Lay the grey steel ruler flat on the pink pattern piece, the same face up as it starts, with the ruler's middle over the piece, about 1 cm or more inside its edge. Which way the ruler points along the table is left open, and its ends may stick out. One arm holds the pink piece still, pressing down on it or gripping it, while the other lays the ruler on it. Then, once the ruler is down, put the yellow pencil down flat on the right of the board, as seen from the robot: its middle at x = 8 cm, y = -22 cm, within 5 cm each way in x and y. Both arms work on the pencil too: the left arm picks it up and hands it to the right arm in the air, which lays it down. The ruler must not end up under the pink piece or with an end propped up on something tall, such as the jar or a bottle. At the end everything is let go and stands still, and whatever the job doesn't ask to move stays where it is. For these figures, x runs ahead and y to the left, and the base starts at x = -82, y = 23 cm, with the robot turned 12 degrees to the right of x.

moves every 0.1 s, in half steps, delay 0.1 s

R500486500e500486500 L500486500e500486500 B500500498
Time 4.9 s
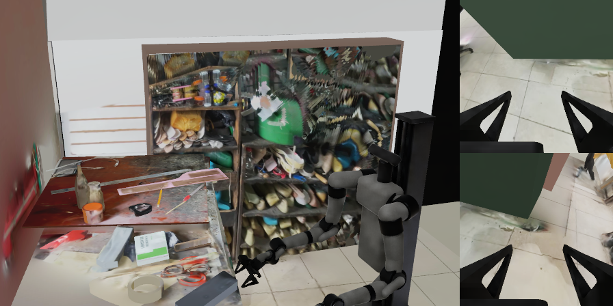C520 R512850764426566486463478591089e625795797 L562848632437567460465521591089e666794686

R503476499e500472500 L502474501e500472500
R503464499e502462501 L502462501e500462500
R500458500e500458500 L502458501e500458500
R502458501e503456499 L502458501e499456502
R503458499e503456499 L501458503e499456502
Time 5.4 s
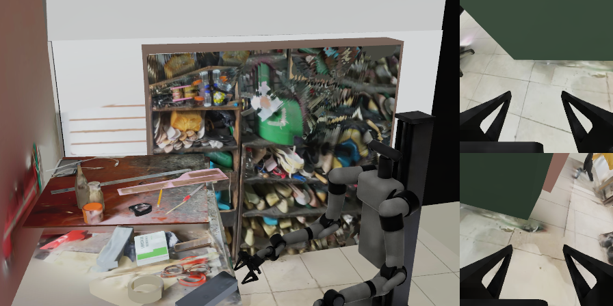C520 R512845764426566486464478591089e625789797 L562842632437567460465521591089e666789686

R503456499e500456500 L502458501e500456500
R501458498e500456500 L502458501e500456500
R502458501e500456500 L502458501e500456500
R500456500e500456500 L500458500e500456500
R502458501e500458500 L502458501e500458500
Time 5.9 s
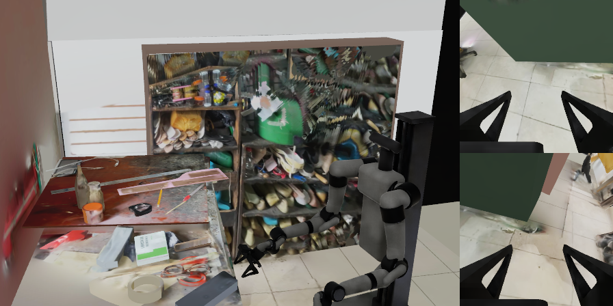C520 R512836764426566486464478591089e625781797 L562833632437567460465521591089e666780686

R503458499e500458500 L502458501e500458500
R503460499e501456498 L500456500e499456502
R502458501e500456500 L501458503e499456502
R500456500e500456500 L501456503e500456500
R500458500e500456500 L502458501e500456500
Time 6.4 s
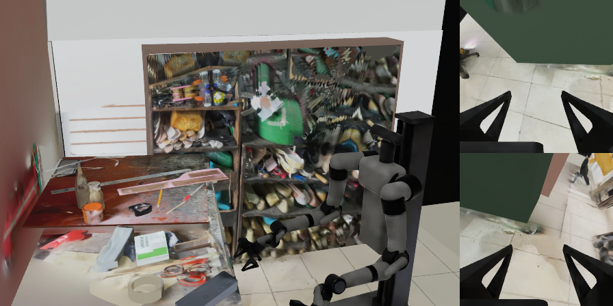C520 R512828764426566486464478591089e625773797 L562826632437567460465521591089e666772686

R503458499e500456500 L502460501e500456500
R503458499e502456501 L502458501e499456502
R502458501e501456498 L502456501e499456502
R500458500e500456500 L501456503e500456500
R501456498e500456500 L502458501e500456500
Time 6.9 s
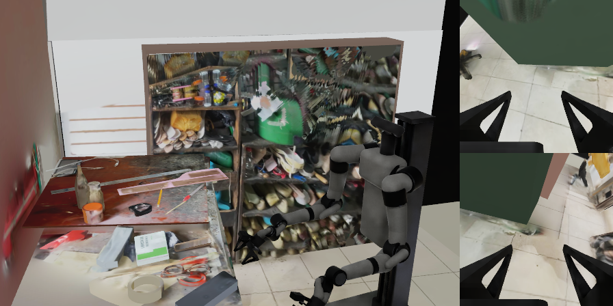C520 R512819764426566486464478591089e625764797 L562817632437567460465521591089e666763686

R502458501e502458501 L502458501e500458500
R503458499e502458501 L502458501e500458500
R503458499e500456500 L502458501e499456502
R502458501e500456500 L501458503e499456502
R502458501e500456500 L502458501e500456500
